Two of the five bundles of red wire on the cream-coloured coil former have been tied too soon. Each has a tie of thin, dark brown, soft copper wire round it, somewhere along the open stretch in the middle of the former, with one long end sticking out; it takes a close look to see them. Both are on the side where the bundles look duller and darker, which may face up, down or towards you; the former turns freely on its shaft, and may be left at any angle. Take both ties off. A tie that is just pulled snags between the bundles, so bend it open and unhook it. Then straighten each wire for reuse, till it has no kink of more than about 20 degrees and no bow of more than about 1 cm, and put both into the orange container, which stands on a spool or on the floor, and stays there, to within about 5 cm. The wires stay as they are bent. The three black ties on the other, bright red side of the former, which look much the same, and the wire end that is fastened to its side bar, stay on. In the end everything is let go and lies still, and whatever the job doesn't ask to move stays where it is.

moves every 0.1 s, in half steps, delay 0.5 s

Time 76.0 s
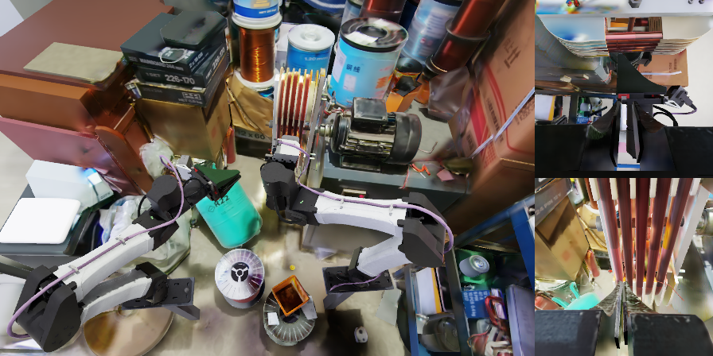C557 R510660378507504600599510492001 L481659359569503573496400508015

R496508498
R496508498
R498510498
R498508498
R498508498
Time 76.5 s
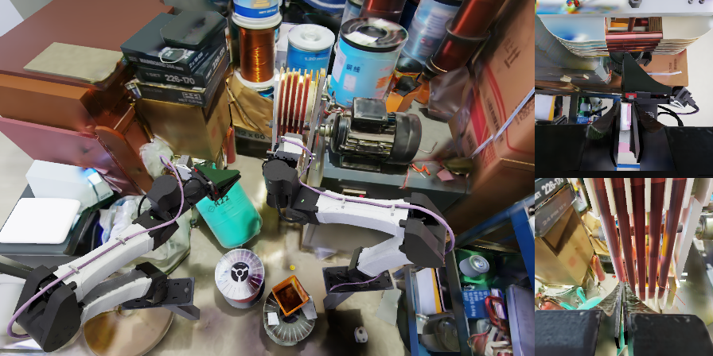C557 R510657378507503600599515492001 L481659359569503573496400508015

R498508498
R498508498
R500508498
R500508498
R500506498
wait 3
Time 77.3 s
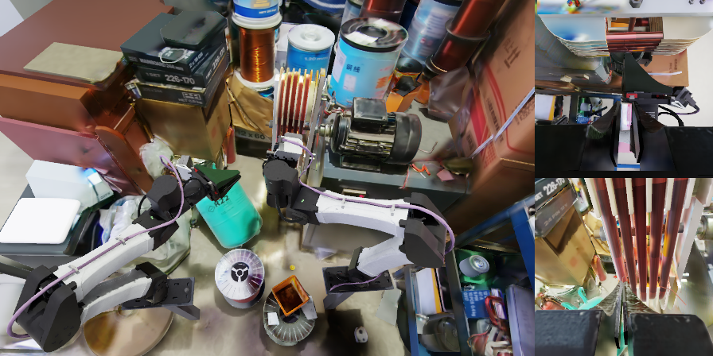C557 R510657378507503600599516493001 L481659359569503573497400508015

R502504496
R499508492498498498500
R501510490
R498510486498496496500
R498512486
R498512484
R496514482498496496500
R496512484
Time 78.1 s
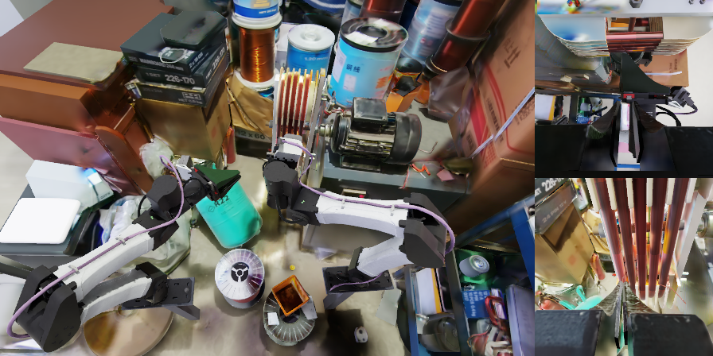C557 R510659378506503600599515494001 L481659359569503573497400508015

R496510486
R497506488
R497504488
R495502491
R495502491
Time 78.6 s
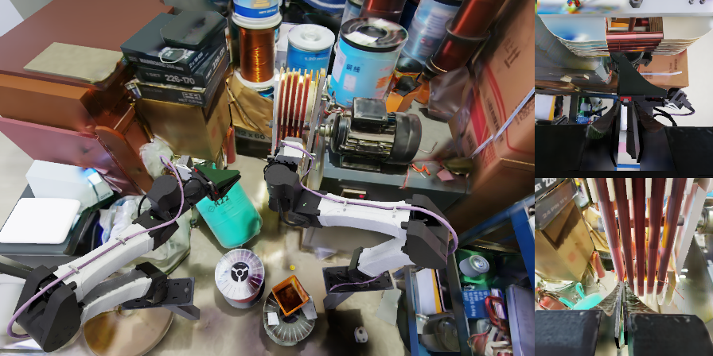C557 R511660376504503600599513495001 L481659359569503573497400508015

R495502491
R495500493
R497498494
R498498496
R500496496
R500496498
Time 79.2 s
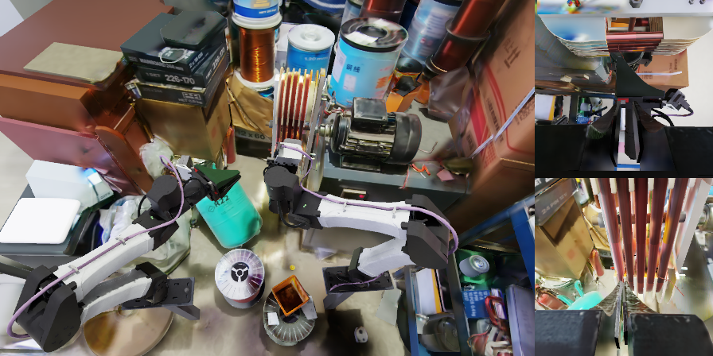C557 R510661376504504600599512496001 L481659359569503573497400508015

hold
hold
hold
hold
hold
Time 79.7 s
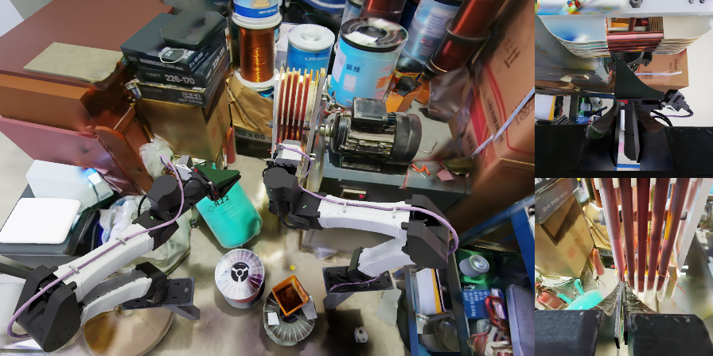C557 R510661375503504600599512496001 L481659359569503573497400508015

R500502504
R501502506500502498500
R499504512
R500506518500506496500
R501506526500508496500
R502508534497510494500
R502506532500510496500
R502502536500510496500
R507500540500512498500
R507498541500512498500
R509496543500514498500
R509496543500514498500
R509498541500512498500
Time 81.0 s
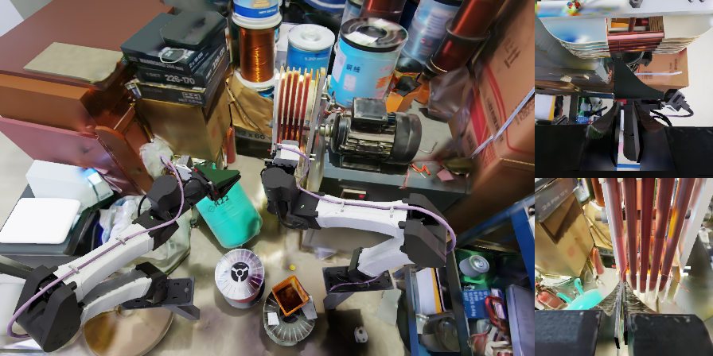C557 R509662375503505600599511496001 L481659359569503573497400508015

R510500537500512498500
R510500531500510498500
R509498529500510498500
R509498529500508498500
R509498529500508498500
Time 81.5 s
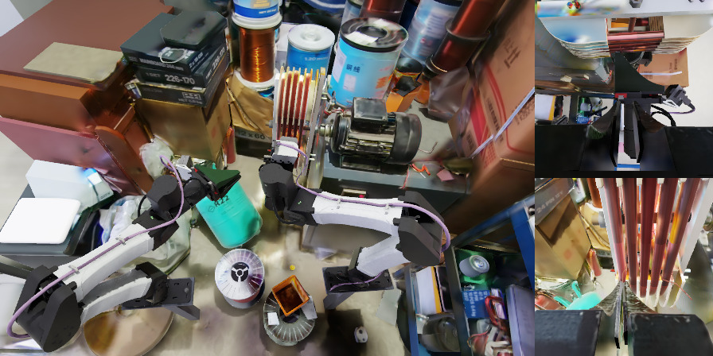C557 R509662378506505600599510493001 L481659359569503573497400508015

R509498529500508498500
R507498523500508498500
R501500512
R500500504
hold
hold
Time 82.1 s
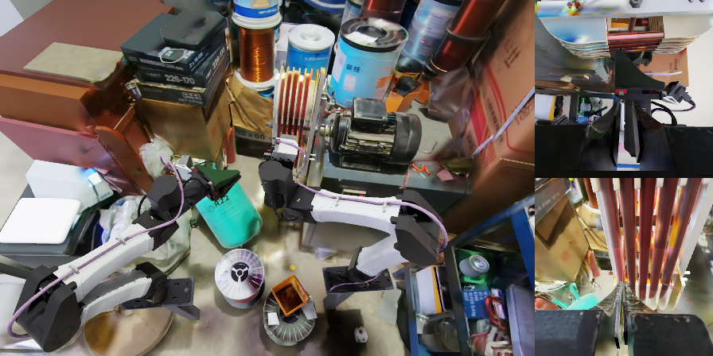C557 R510662380509505599599510491001 L481659359569503573497400508015

hold
R502500500503502522500
R502500500505502546500
R502500500511504579500
R502500498514506605500
R503500494516504625500
R501498494520504637500
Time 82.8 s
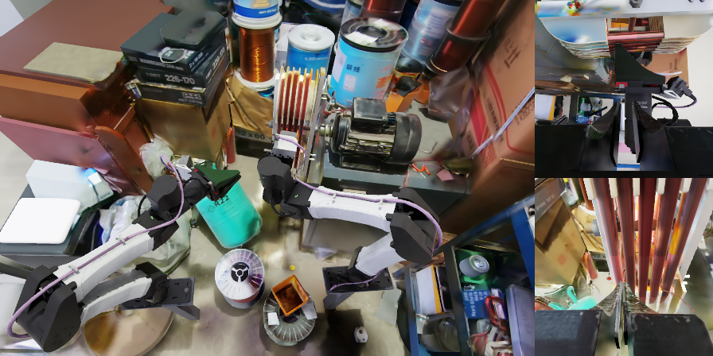C557 R510662383511505599599510489001 L481659359569503573497400508015

R499496494520504641500
R497494494521504645500
R499492494520502637500
R501490492519502627500
R501488492516500603500
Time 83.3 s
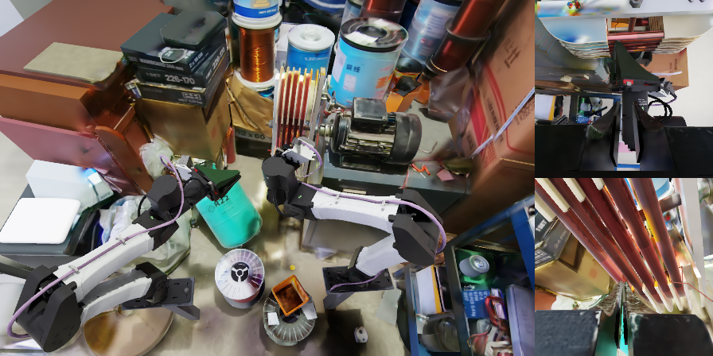C557 R510663383513505599583555486001 L481659359569503573497400508015

R501488492514498583500
R501490492510498555500
R501494492506496536500
R501498492505496522500
R501502492504496516500
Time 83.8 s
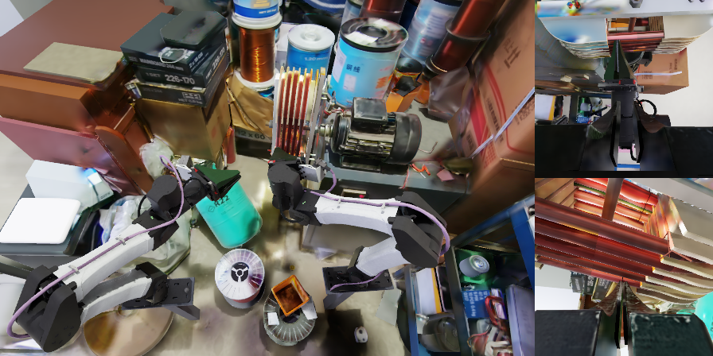C557 R510664384515505599523597491001 L481659359569503573497400508015

R501502492501494512500
R501504492501494510500
R501504492501496506500
R501500494
R500498496
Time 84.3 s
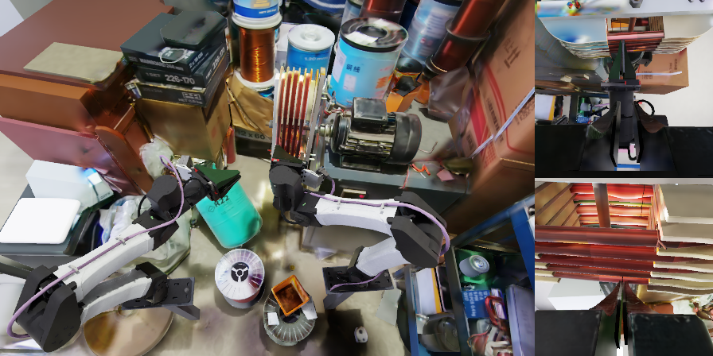C557 R510662384516505599497600496001 L481659359569503573497400508015

hold
hold
hold
hold
hold
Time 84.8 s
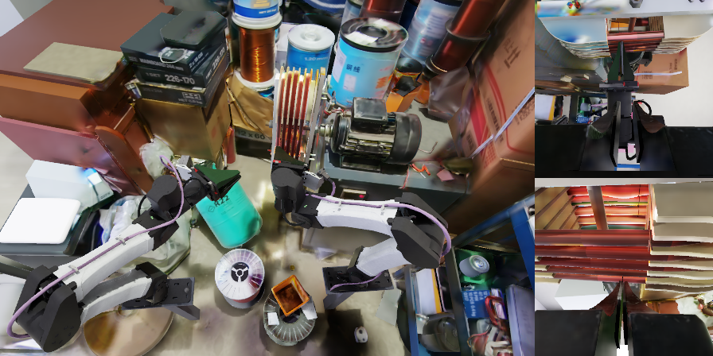C557 R510663383514505599493600496001 L481659359569503573497400508015

R502500496500498498500
R503500490
R502500482500496500500
R499500478500494500500
R496502468500490500500
R496502462500488500500
R494500452500492500500
R492500445
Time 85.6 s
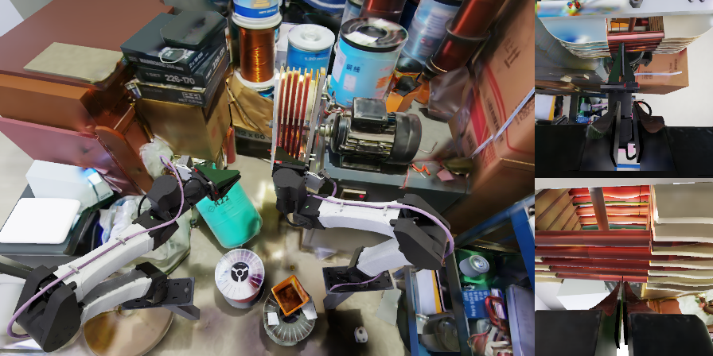C557 R511662382513505599492600496001 L481659359569503573497400508015

R494504432
R499510424497504492500
R498510434497498490500
R498508450499492488500
R491506475503480488500
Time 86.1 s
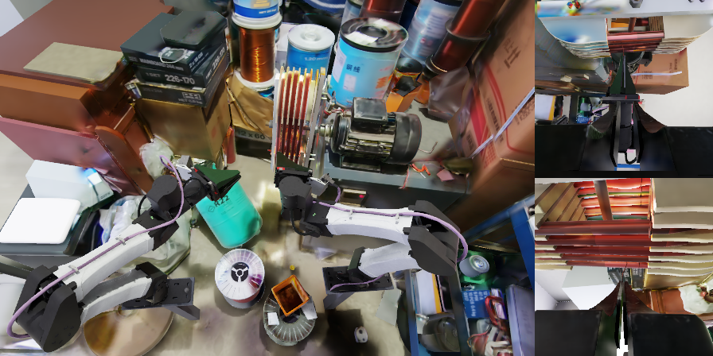C557 R510661375506503600489599497001 L481659359569503573497400508015

R480508486506468485500
R465500492509456487500
R455488493509450489500
R451480496511446491500
R445482492511444491500
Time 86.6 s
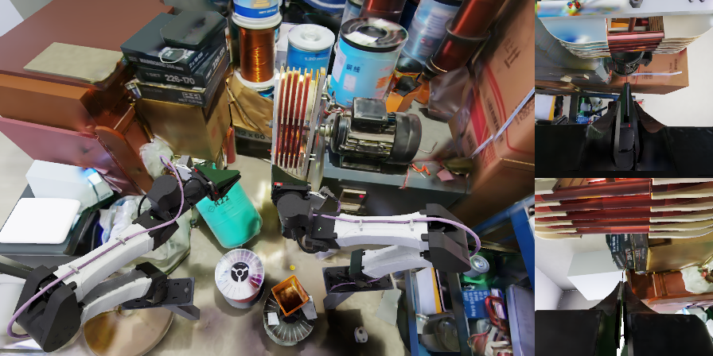C557 R507659362498503600487599497001 L481659359569503573497400508015

R442486489511442491500
R440490485511442491500
R454492483509454493500
R458490483509458495500
R462488484510460497500
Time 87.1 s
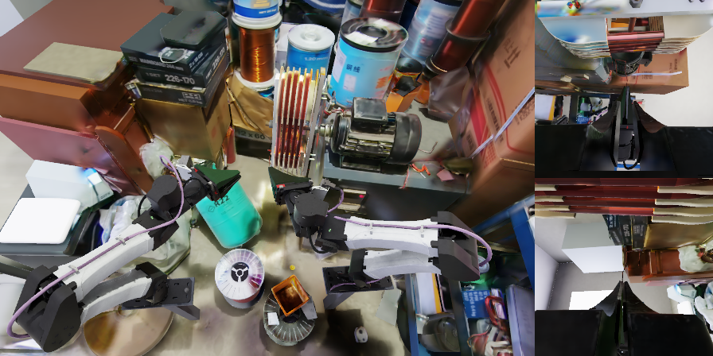C557 R503658362475500597491600498001 L481659359569503573497400508015

R466486488510464497500
R473486489508470497500
R471486489508470497500
R471484491510472499500
R473484495508476499500
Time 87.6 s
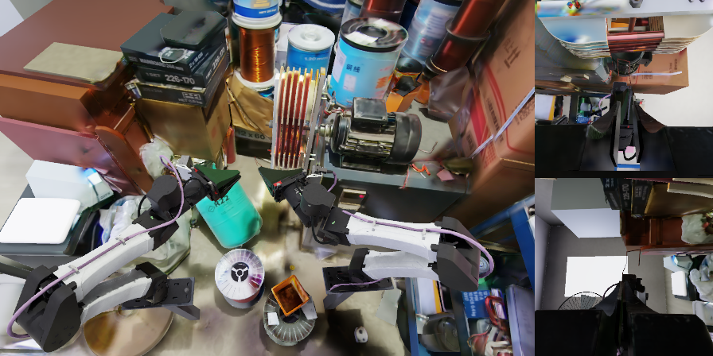C557 R496658361449498586495600499001 L481659359569503573497400508015

R473482495508480499500
R478478499508482501500
R482474502508488501500
R486472504508492503500
R486470504508496503500
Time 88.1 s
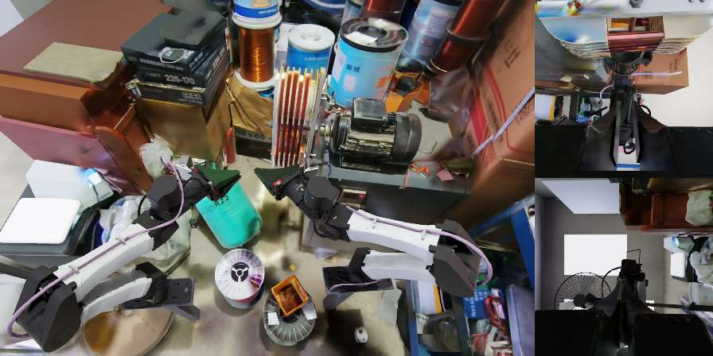C557 R493658359435498576497600500001 L481659359569503573497400508015

R489470507508498503500
R491470509508500503500
R493472507509500505500
R496480504506500503500
R498488504
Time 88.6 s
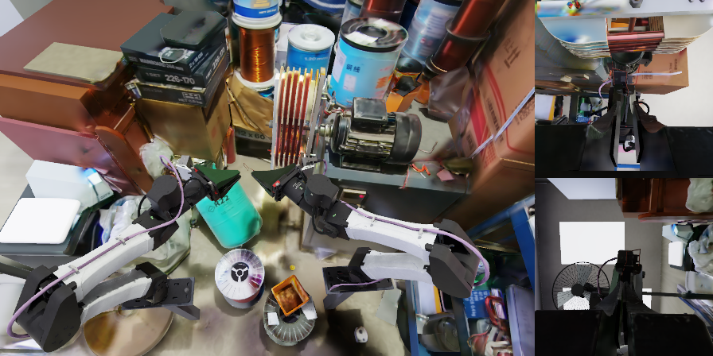C557 R491659358429499571498600499001 L481659359569503573497400508015

R500494502
hold
hold
hold
hold
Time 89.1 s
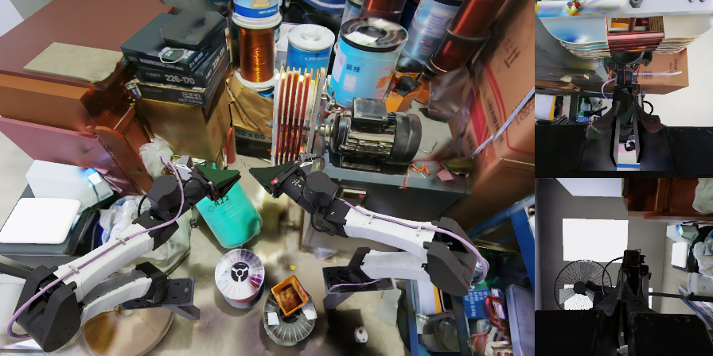C557 R490656359429496570497600503001 L481659359569503573497400508015

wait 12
L502500502502508498500
L507498505506516495500
L511498509509526491500
L513496511513532488500
L517490504517534486500
L516480496518534484500
L513476492518528486500
L507476491517524488500
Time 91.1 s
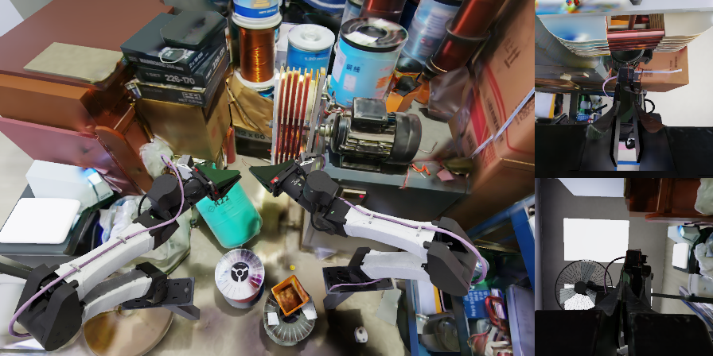C557 R490655359429495570496600504001 L481659359571503570496400508015

L503478492513516492500
L502482496509510495500
L500486498507506495500
L498490502506504497500
L498492504506502497500
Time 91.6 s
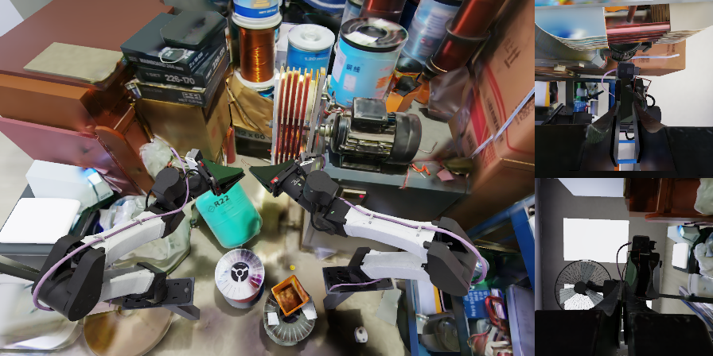C557 R490655359429495570497600504001 L483661362581496559491401506015

L498496504
L500496504
L498494502
L498496502
hold
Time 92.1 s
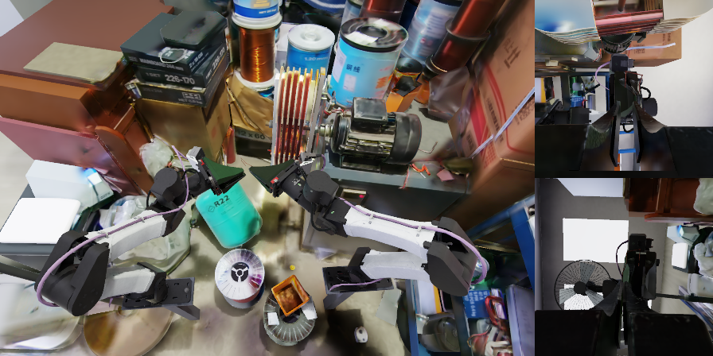C557 R490655359429495570497600503001 L484659360584492554489401502015

hold
hold
hold
hold
hold
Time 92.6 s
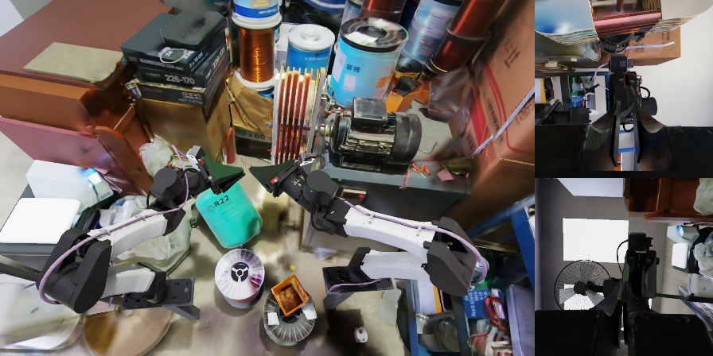C557 R490655359429495570497600503001 L484659360584491554488401501015

hold
R495502494
R493500489500496500500
R490502483500494500500
R485500476500492500500
R483502474500490500500
R485500476500492500500
R488500481500494500500
R490500483
R493500489
R495500493
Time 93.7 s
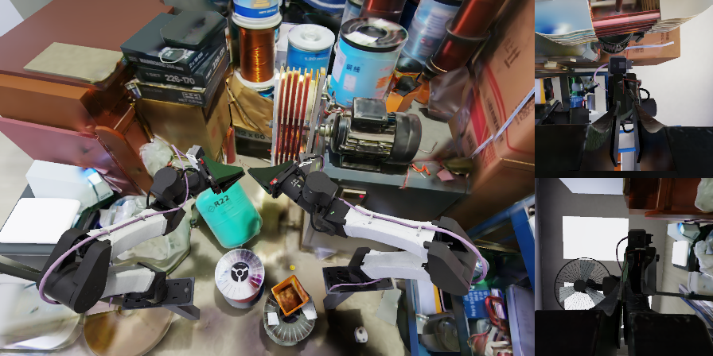C557 R489655357427495568497600503001 L484658361584490554488401501015

R497502494 L500500500498500500486
R497500494 L500500500498500500486
R497500494 L500502500498500500495
R497500494
R497502494
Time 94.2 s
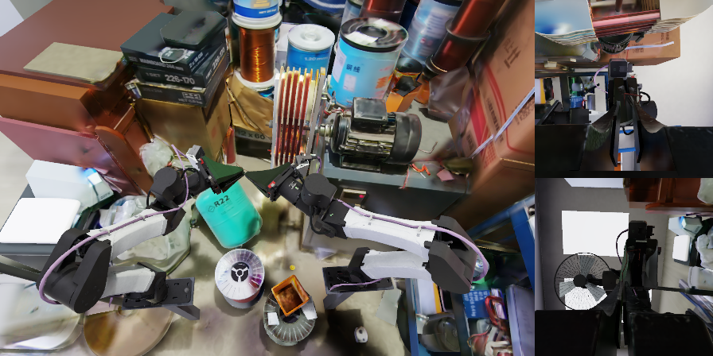C557 R487655355425495566497600503001 L484658361584490554488401501015

R498500496
R499498494 L502500500520498514500
R499494494500502502500 L502500500539494526500
R503490488500506502500 L500502500572490544500
R504486485500510502500 L500502498595486559500
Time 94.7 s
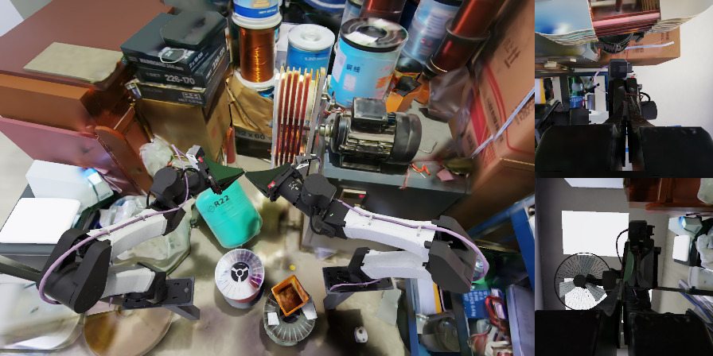C557 R487655355425495566497600503001 L484658361584490554488401501000

R510488485500514504500 L500504498611484570500
R513490486500516502500 L500508502617482575500
R517496486500518502500 L498512504620480577500
R518504486500520500500 L501520508622478579500
R523512487500520500500 L499522510622474579500
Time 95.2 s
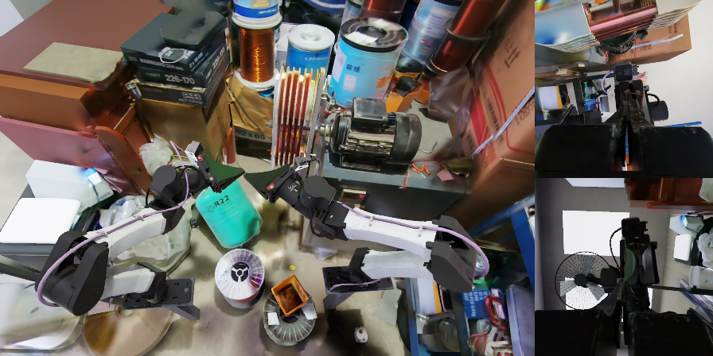C557 R487654353426495567496600503001 L484658360584490553499401483000

R525520487502522498500 L497522512622472581500
R525524489502522498500 L494520515622472581500
R525524489502522500500 L492518515624472580500
R525526493502522502500 L490518517624472580500
R527524493504522502500 L490520515624472580500
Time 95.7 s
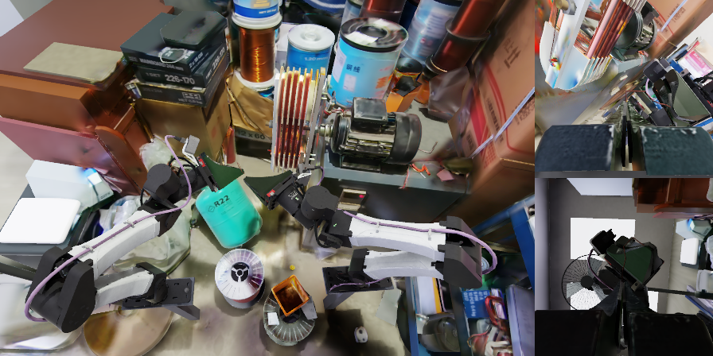C557 R488650347430491571492600504001 L484657359585487551536443426000

R526526495504522502500 L488526516622470581500
R526528495504522504500 L484528516622468581500
R524530497504522504500 L482526516624468578500
R520532500504522504500 L480520516628468578500
R515532504502520504500 L480512516621470571500
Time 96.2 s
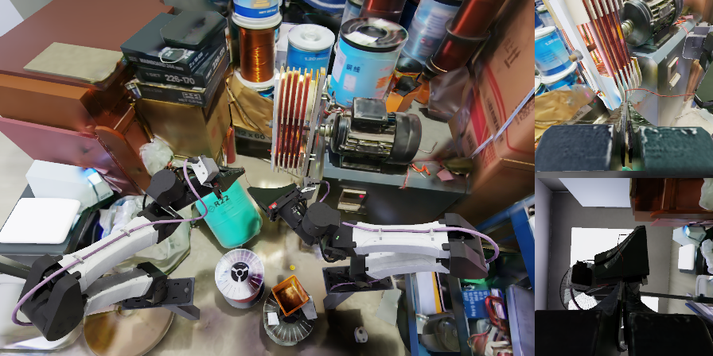C557 R490654342436492577492600505001 L486657359586485549551526418000

R515528506502520504500 L484506516614470565500
R513522509502516504500 L486506516593474552500
R511518507502512504500 L485508514573476540500
R504516502502506502500 L469502526549470525500
R498518496502500498500 L456496537532462512500
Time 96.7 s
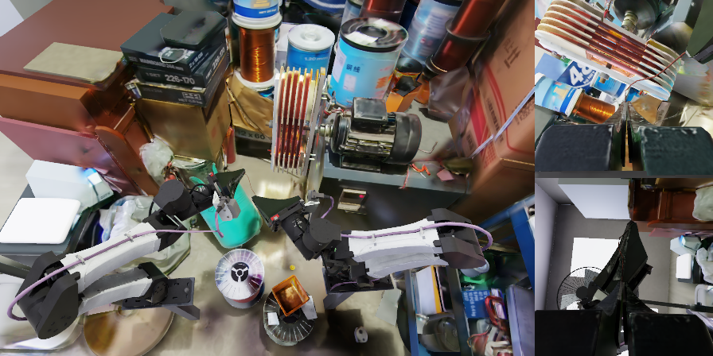C557 R493660338444490582492599507001 L486660359588489547529589466000

R498518496502498496500 L456500537519464504500
R497520492503496494500 L445498547512458501500
R495524491503494492500 L434496556510452497500
R495526489503494492500 L426494561509448495500
R494528487503492490500 L425494563507446493500
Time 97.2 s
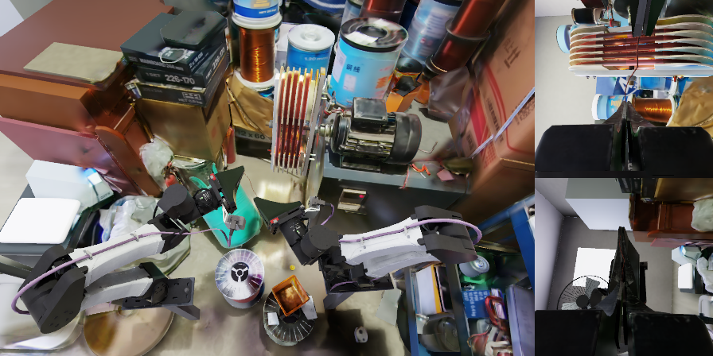C557 R494662339451488586489599508001 L485659360588490547506599512000

R492528487503492490500 L419492566507444493500
R492530487503492490500 L415490568509440491500
R492530485503492490500 L410488573509438491500
R492530485503490490500 L404486576509434491500
R492532483501490490500 L400484578509432489500
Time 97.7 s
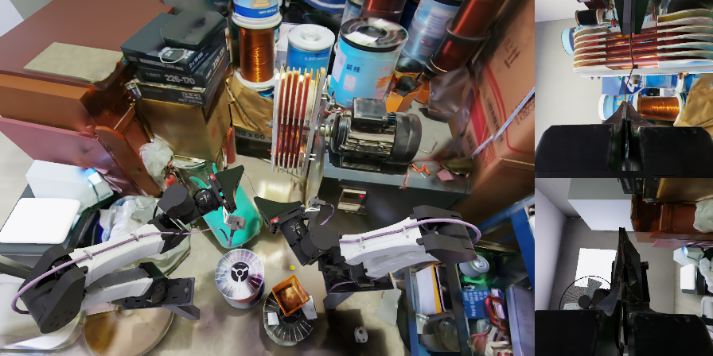C557 R494661339451487586488599509001 L485658360588489547503599516000

R490532483501490490500 L395484581509430489500
R490532483501490490500 L395484581509430489500
R490532483503490490500 L396484578509430489500
R490532483503490490500 L396484578509430489500
R490532483503490490500 L396484578509430489500
R490532483501490490500 L396484578509430489500
R490532483501490490500 L396484578509430489500
R490532481501490488500 L396484578509430489500
R490532481503488488500 L396484578509430489500
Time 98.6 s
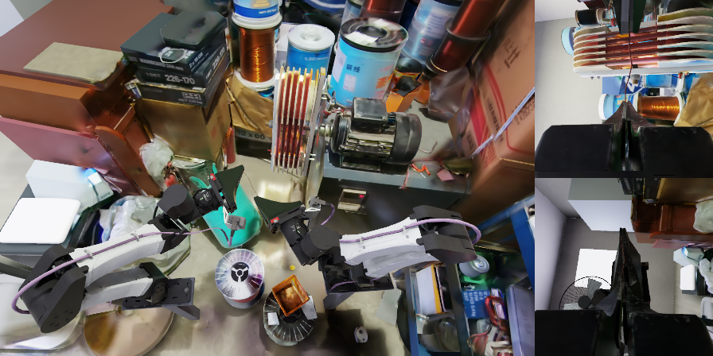C557 R494661339451486586488599509001 L485658360587489547503599516000

R490532481503488488500 L396484578509430489500
R492528485501490490500 L415486564507442491500
R493522489501492492500 L432488552505454493500
R492522487501492492500 L432488552505454493500
R495518491501494494500 L443492543505462493500
R495514493501496494500 L454492536504470496500
R495512493502496496500 L463494528504474496500
R495512493 L463494528504474496500
R497510494 L469496524504480498500
R498508496500498498500 L474496521502482498500
R498506496 L480496516502486498500
R498504496 L483498514502488498500
R498504498 L489498509502492500500
R500502498500500500500 L493500507500496500500
L494500505
L494500505
L493500507
L493498507
L493498507
L495498507
L495500507
L495498507
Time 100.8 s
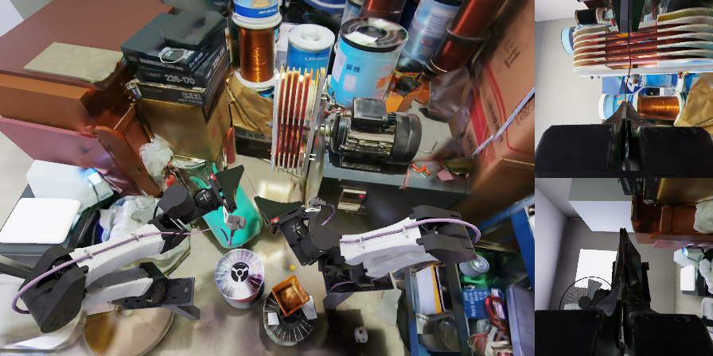C557 R494661339452486587488599509001 L485658360587489548503599516000

L494498505
R500500500 L496500502500498500524
L498500498500500500524
R507504491 L495500494500502500518
R514506484 L494502485
R521520473 L474506471500506500500
R529530471502506498500 L459516458500508502500
R524538477506500483500 L448532448496510504500
R518540486510492469500 L451550443493514507500
R511546491513486458500 L472558449487518510500
R502560484516478448500 L489562457485520510500
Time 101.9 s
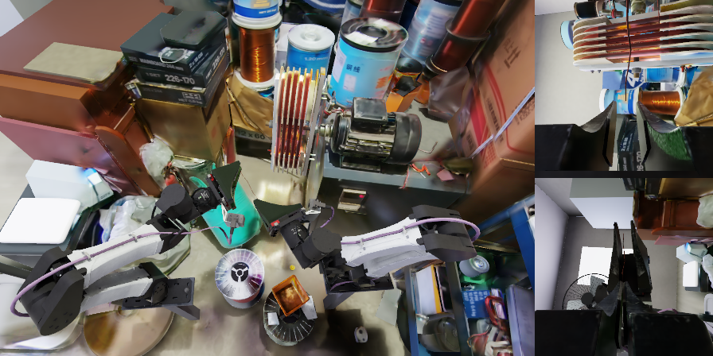C557 R494661336449486585486599508001 L482657362585488551504598517024

R490590479519474435500 L510562469483522510500
R485606476522472429500 L520564478483520510500
R489610475522470429500 L524558483485520510500
R493610477522470429500 L522552483487518508500
R497608478520470431500 L522548483489516507500
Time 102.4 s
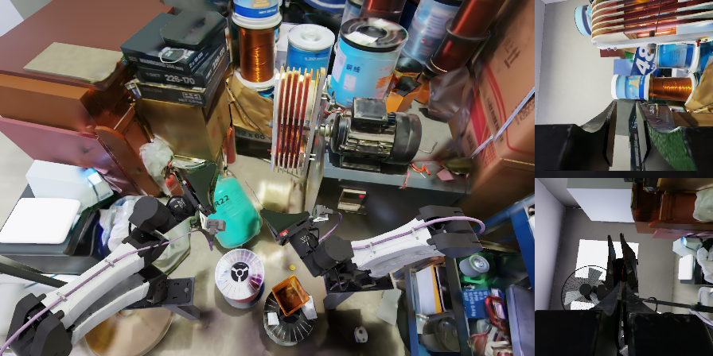C557 R499663331445486582490599510001 L468652356581481555506597523024

R501608478518470433500 L522546483489516507500
R507610477518468433500 L518538486491514507500
R511608477517468436500 L513522488494510503500
R515608476517468438500 L509510493498508502500
R517608476517468438500 L506506495
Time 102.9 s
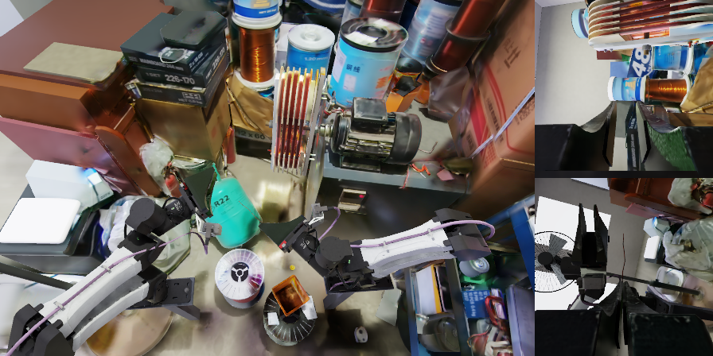C557 R497675325428497570517596521001 L467655354583484553505598520024

R522604477517468438500
R526602479517468440500 L500496500
R530598480515468440500 L498496502
R530592480513468442500 L498496502
R532590480513468442500 L498494500
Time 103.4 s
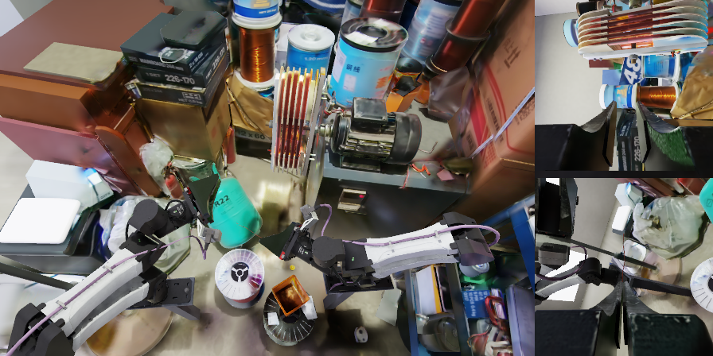C557 R497689320418516555541584535001 L469660352587489549504599516024

R532586478512468444500 L498494500
R532576480512466446500 L498496500
R532566482510468450500
R530558482511468452500
R532556482511466452500
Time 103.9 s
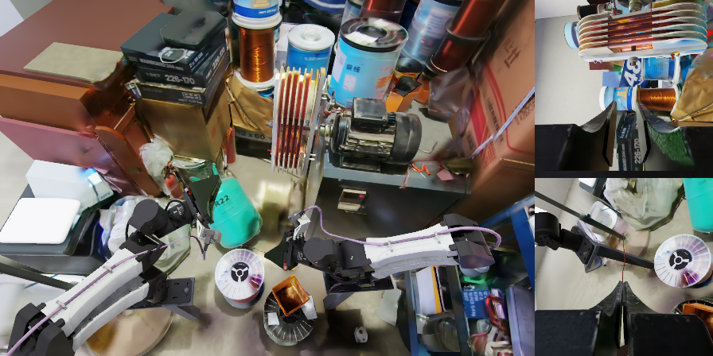C557 R500705315417538540555566552001 L469660352587489548504599516024

R534556482511466452500
R536554480509466453500
R538554480507466453500
R542554477506464451500
R541552475505464453500
